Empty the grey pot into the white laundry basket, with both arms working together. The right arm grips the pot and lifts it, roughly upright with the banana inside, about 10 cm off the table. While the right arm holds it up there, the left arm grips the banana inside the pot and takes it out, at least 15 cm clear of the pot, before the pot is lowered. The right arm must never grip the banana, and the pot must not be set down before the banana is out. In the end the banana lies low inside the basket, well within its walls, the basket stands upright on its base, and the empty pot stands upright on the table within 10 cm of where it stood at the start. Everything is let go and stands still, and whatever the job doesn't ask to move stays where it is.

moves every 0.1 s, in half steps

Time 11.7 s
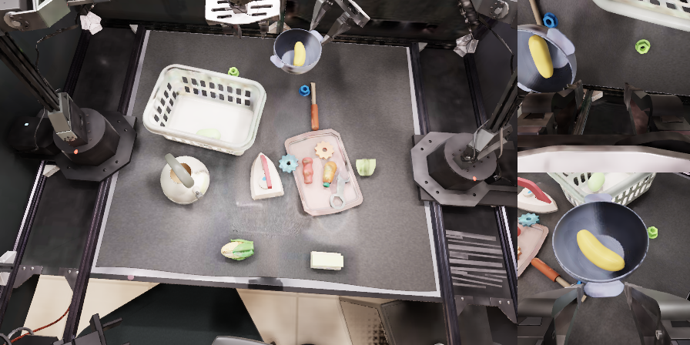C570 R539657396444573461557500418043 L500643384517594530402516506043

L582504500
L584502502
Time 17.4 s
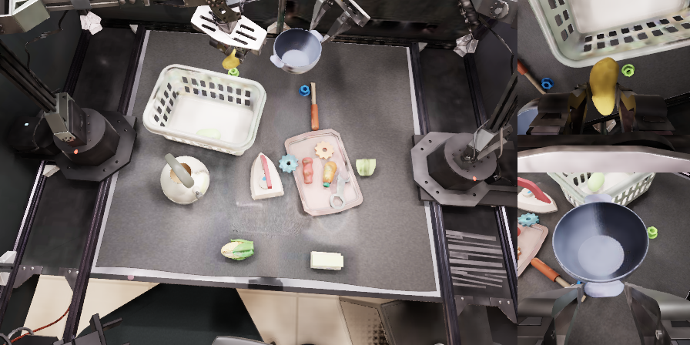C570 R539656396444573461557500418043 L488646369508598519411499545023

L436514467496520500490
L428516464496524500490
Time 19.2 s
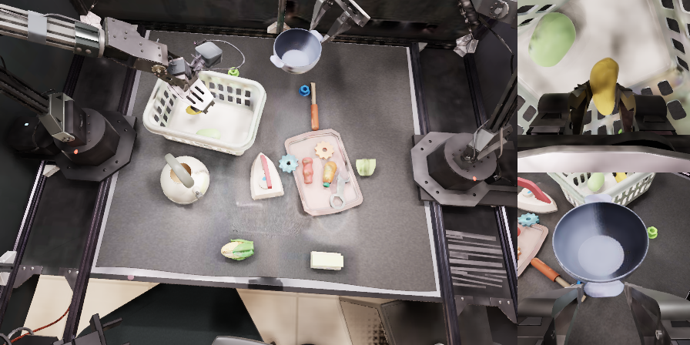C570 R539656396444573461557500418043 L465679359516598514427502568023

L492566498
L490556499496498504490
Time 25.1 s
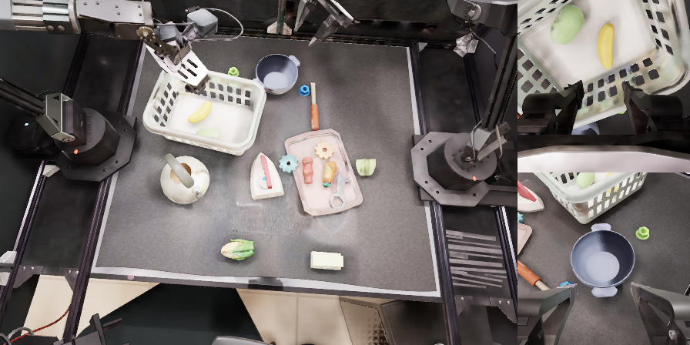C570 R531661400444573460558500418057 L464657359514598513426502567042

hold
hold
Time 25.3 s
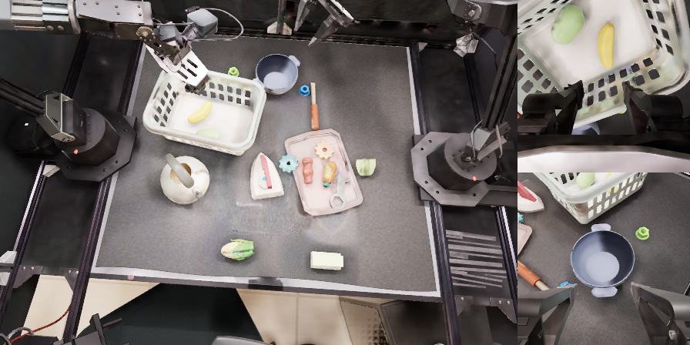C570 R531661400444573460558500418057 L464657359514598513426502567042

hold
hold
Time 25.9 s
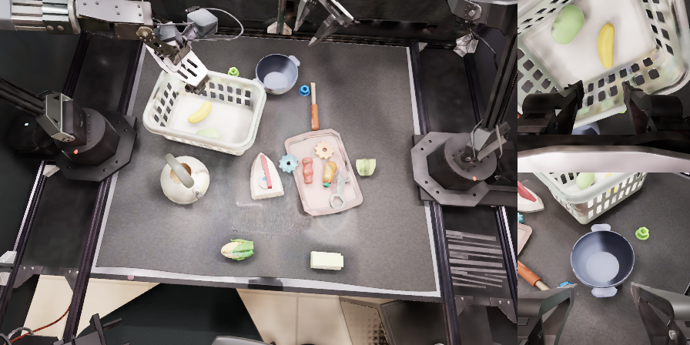C570 R531661400444573460557500418057 L464657359514598513426502567042

hold
hold
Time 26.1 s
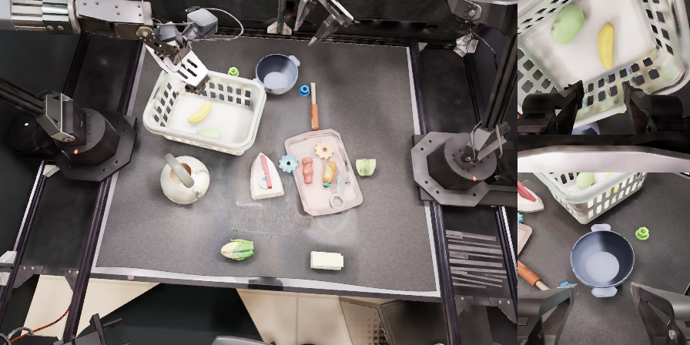C570 R531661400444573460557500418057 L464657359514598513426502567042

hold
hold
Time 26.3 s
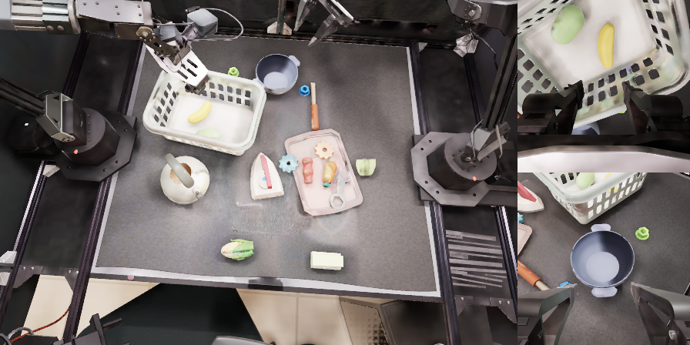C570 R531661400444573460557500418057 L464657359514598513426502567042

done
